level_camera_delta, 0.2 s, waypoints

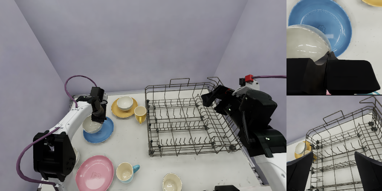R 289 443 390, -2 23 97, 92 38 -7, 88. L -269 689 446, -10 92 38, 99 8 6, 2. Camera 812, -2 73 69, 100 3 0

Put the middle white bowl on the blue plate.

R500500500 L508525513502499499498
